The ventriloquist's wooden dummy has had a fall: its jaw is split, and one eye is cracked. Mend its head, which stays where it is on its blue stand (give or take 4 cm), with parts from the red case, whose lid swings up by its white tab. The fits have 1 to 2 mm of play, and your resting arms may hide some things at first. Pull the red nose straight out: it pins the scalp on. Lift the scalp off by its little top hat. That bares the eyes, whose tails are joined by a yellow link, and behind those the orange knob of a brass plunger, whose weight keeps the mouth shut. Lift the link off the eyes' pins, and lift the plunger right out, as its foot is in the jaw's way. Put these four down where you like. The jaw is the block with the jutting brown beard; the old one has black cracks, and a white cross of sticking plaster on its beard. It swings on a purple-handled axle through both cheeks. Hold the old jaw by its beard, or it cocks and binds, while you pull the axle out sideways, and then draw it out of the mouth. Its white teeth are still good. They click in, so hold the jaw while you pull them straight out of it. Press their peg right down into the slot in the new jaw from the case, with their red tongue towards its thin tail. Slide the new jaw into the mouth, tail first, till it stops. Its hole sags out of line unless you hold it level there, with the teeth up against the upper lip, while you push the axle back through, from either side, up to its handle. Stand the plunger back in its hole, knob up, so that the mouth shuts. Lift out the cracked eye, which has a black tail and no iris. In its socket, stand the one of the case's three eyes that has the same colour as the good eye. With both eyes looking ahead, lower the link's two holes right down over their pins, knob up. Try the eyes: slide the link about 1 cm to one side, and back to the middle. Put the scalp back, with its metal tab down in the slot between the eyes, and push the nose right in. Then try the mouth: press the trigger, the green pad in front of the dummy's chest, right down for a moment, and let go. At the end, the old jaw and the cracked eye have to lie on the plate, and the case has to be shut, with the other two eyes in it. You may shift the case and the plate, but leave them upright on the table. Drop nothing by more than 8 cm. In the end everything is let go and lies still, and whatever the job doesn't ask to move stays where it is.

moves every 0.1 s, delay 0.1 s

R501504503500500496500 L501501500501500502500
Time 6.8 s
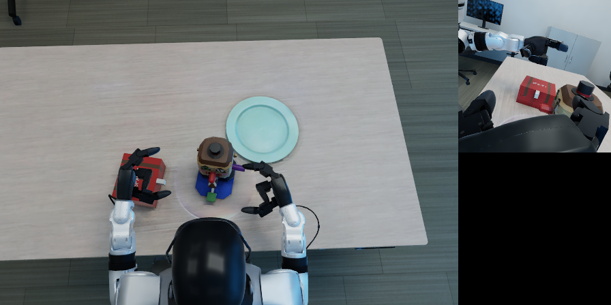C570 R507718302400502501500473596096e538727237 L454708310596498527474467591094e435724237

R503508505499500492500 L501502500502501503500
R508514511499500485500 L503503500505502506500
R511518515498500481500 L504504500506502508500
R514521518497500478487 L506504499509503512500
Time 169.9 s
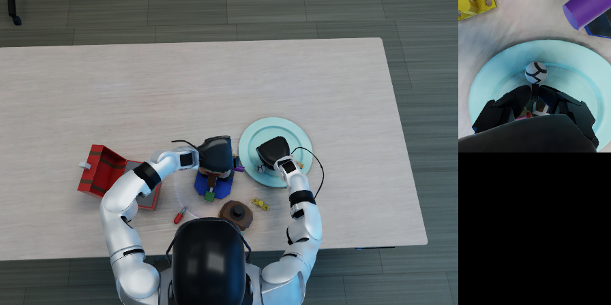C570 R528758333503600499432503574007e543710274 L492726326511590542598497482007e437688285

hold
L499501498
L499501497500501502496
L499503497
L499505499
L499506499
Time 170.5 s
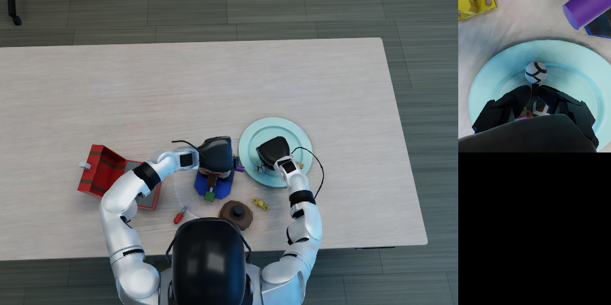C570 R528758333503600499432503574007e543710274 L491726326510590543598498482007e437688285

L499507500
L499507500
L499506500
L499505499
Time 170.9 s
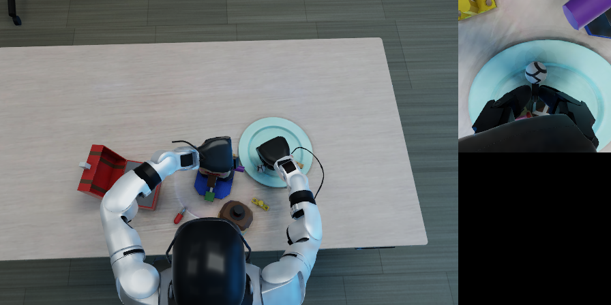C570 R528758333503600499432503574007e543710274 L492727326510590543598498481007e437688285

L500500500500500500496
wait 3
R500500500500500500519 L500500500500500500515
R500500500500500500519 L500500500500500500515
R500500500500500500513 L500500500500500500511
R500500500500500500510 L500500500500500500508
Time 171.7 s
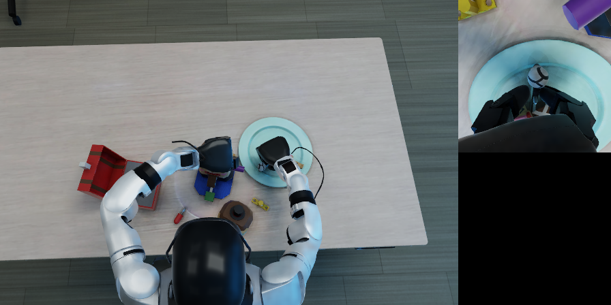C570 R528758333503600499432503574013e543710274 L491727326510590543598498481010e437688285

R500500500500500500508 L500500500500500500506
R500500500500500500507 L500500500500500500506
R500500500500500500506 L500500500500500500505
R500500500500500500505 L500500500500500500505
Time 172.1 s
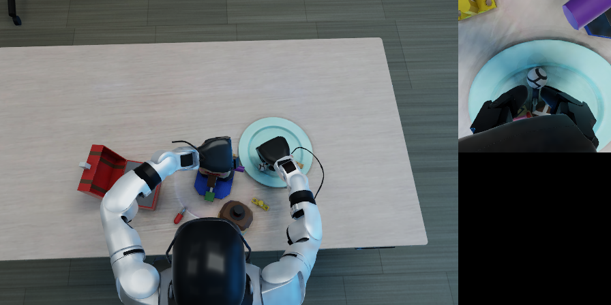C570 R528758333504600500432503573015e544710274 L491727326510590543598498482012e437687285

R500492500500500500505 L500492500500500500505
R500484500500500500505 L500484500500500500505
R499476498499499502507 L500475499500500500505
R498473496499498503507 L502471497499501499505
R495477483499495505509 L496473497498497498505
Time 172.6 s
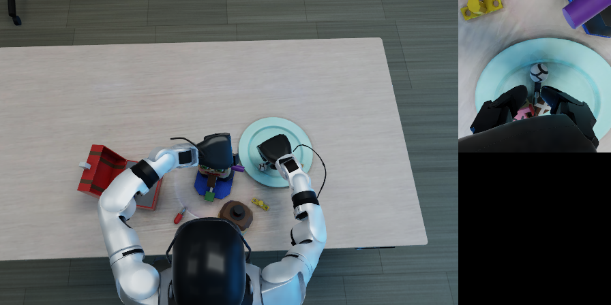C570 R529752333504600499431504573016e547710271 L491720327509589544598499482012e435685284

R493483471499493507508 L489477496496492498505
R490490464500492509509 L480484496496488497505
R488494464501491509508 L476490496495487496505
R488497467501492508507 L475495496496488496505
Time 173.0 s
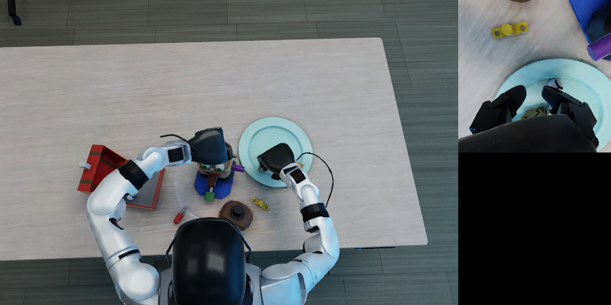C570 R527750320497600496425501566020e554711263 L484714326505591541600497495012e430682281

R487501469502491508506 L475496496496488496511
R487506468501491509506 L472498497496486496511
R489508470500492508506 L474499497496487496509
R491505479501494506505 L471499497496486496514
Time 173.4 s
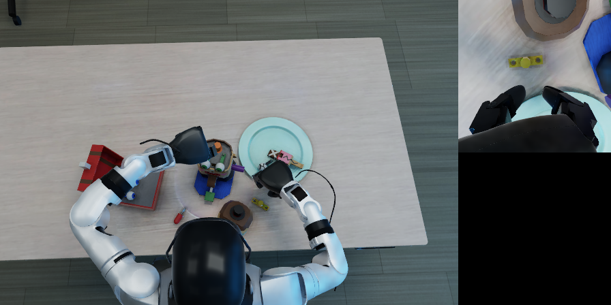C570 R523753307488599495418493557021e557712254 L472713325501593537599493514017e421682275

R493503486501496504505 L467500497495484495513
R497502491500498502505 L474500498496487496511
R499502492500499501505 L474500498496487496514
R499502493500499502505 L469501498496486496512
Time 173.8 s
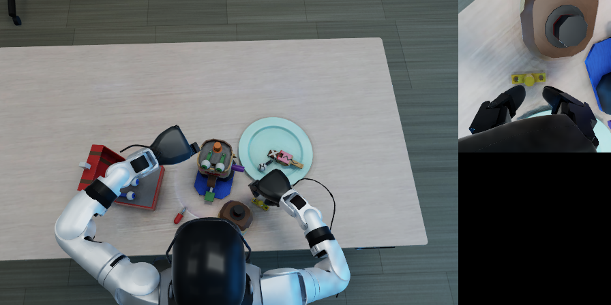C570 R522753304485599495417490555021e558712251 L463713324499594534595490529025e416681269

R500502494500499501505 L472502498496487497510
R500501496500499501505 L474501498496487496508
R501501495500499500505 L469502498496485496507
R500501496499500501505 L472502498496487497506
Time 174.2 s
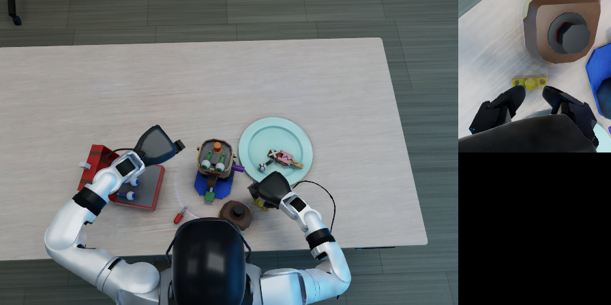C570 R521754302484599495416489553021e558712250 L451714323496596529588490547029e413680264

R501501497499500501505 L472501498497487496506
R500501497499500501505 L467502498496485496505
R500501498499500501505 L471502499496487496505e494500488
R501501498500501501505 L470502499496486496505e496501489
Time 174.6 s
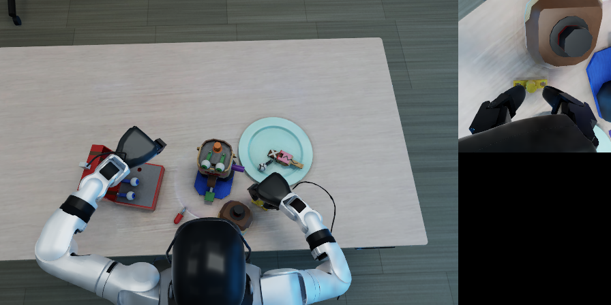C570 R521754302484599494416489553021e558712250 L441715322496597524579489561030e411678259

R501501498500501501505 L465501499496484496505
R501501498499501500505 L470500499497487497505
R500500500500501500505 L469501499497486497505
R501500500500501500505 L464502498496484497505
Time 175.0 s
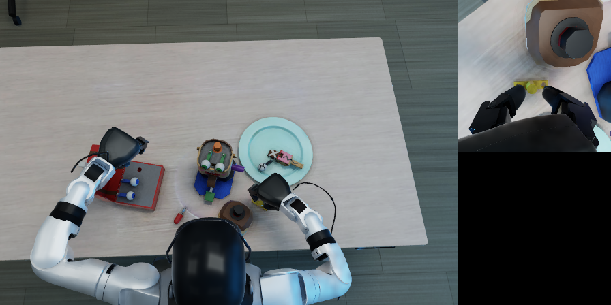C570 R521754301484598494416489553021e558712250 L431715322496598519568488573030e410678256

R500500500500500500505 L469502498496486497505
R500500500500500500505 L467502499496485497505
R500501500500500500505 L462504497495483497505
R500501500500500500505 L466504497495486498505
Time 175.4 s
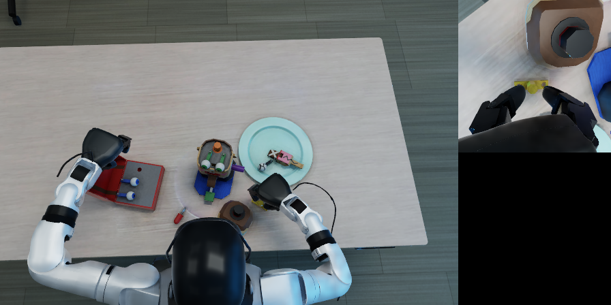C570 R521754301484598494416489553021e558712250 L420715322497599515553489584030e409677254

R500500500500500500505 L466505496495485497505
R500500500500500500505 L464506496495484497505
R500500500500500500505 L468506495495486497505
R500500500500500500505 L470506495495487498505
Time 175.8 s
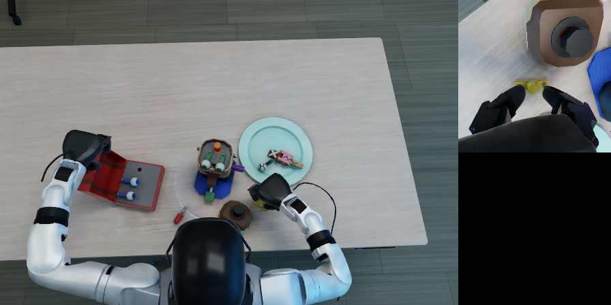C570 R521754301483598494416489553021e558712250 L409716321498599510538491592030e409677254

R500500500500500500505 L474508495495489498505
R500500500500500500505 L476508495496490498505
R500500500500500500505 L479507495496491499505
R500500500500500500505 L482506495497492499505
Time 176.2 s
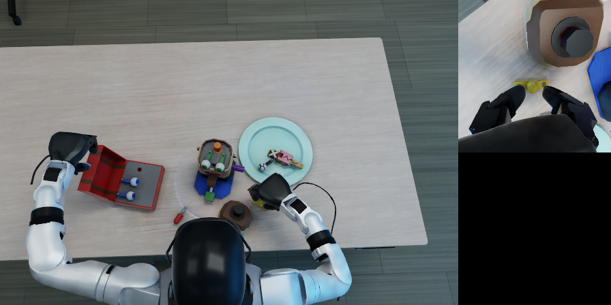C570 R521754301483598494416489553021e558712250 L402717321500600507527493596030e409678255

R500500500500500500505 L485507496497493499505
R500500500500500500505 L488507496497494499505
R500500500500500500505 L489508496497495500505
R500500500500500500505 L489507496497495500505
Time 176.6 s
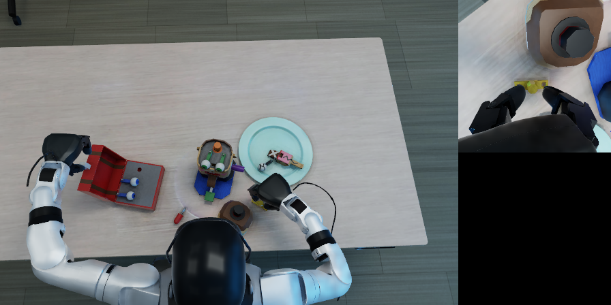C570 R521754301483598494416489553021e558712250 L398719321501600505521495598030e410679256

R500500500500500500505 L488508496497495500505
R500500500500500500505 L490506495498496500505
R500500500500500500505 L493503496498498500505
R500500500500500500505 L495502496499498500505
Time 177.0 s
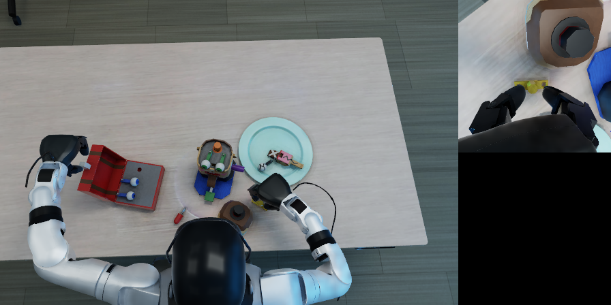C570 R521754301483598494416489553021e558712250 L397720320501600504518496598030e410680256

R500500500500500500505 L495502496499498501505
R500500500500500500505 L496502496499499501505
R500500500500500500505 L495502496499499501505
R500500500500500500505 L496502497499499500505
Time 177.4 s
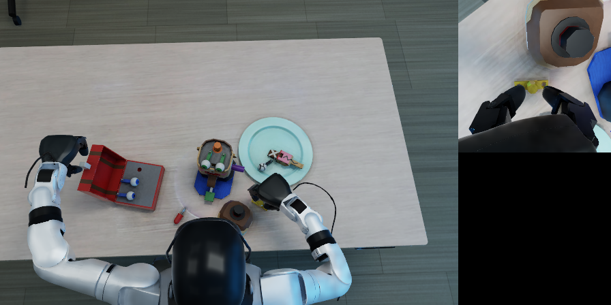C570 R521754301483598494416489553021e558712250 L396720320501600504518496598030e410680256

R500500500500500500505 L497502498499499500505
R500500500500500500505 L499501499499499500505
R500500500500500500505 L500501499499500500505
R500500500500500500505 L500501499499500500505
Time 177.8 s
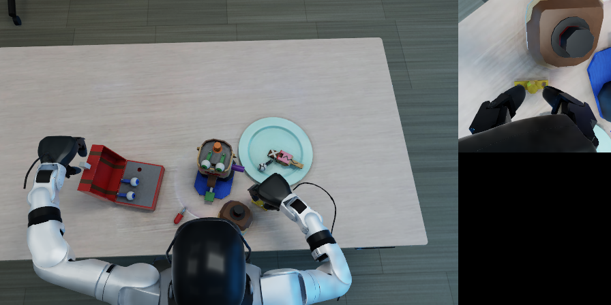C570 R521754301483598494416489553021e558712250 L396721319501600503517497599030e410680256

R500500500500500500505 L500500500500500500505
R500500500500500500505 L500500500500500500505
R499506500499500500505 L500503500500500500505
R498511500499501500505 L500507500500500500505
R499515500500500500505 L500513501500500500505
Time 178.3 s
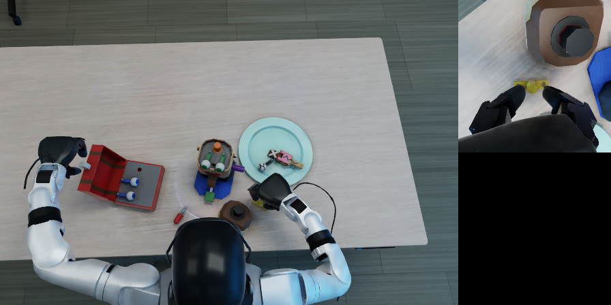C570 R521755302483598494417489554021e558713250 L396721319501600502517497599030e410681256

R500517499500500500505 L500516501500500500505
R500514499500499499505 L499515500500500501505
R499511498499499499505 L499513500500500502505
R499506498499499500477 L500510500500500501505
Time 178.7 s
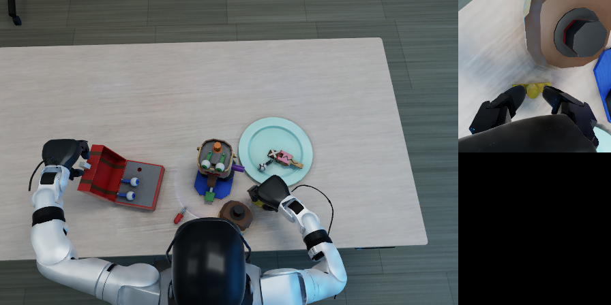C570 R521760302484599495417489554021e556714250 L396726319502600503516497599030e410683257

R499503499500499500477 L499508500500500501505
R499501499500499500486 L498504500500500501469
R499501499500499500490 L499502500500501501469
R499501499500499500490 L500501500500501501480
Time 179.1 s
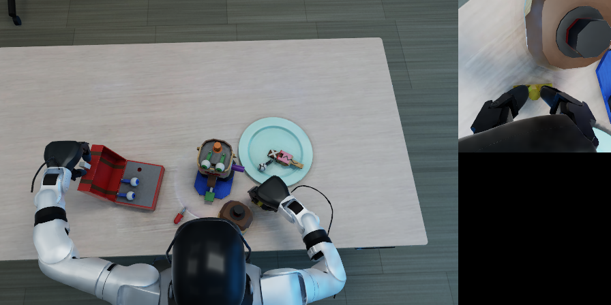C570 R521760302483598495417489554013e556714251 L396728319502600503516497599013e410684257

R499501499500499500490 L500501501500501501490
L500501501500501501490
L500501501500501501490
L505499499
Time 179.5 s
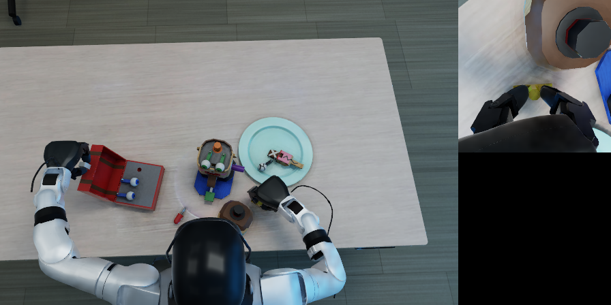C570 R521760302483598495417489554013e556714251 L396728319502600503516497599013e410683257

L510496499
L518492497
L525489496
L535489495
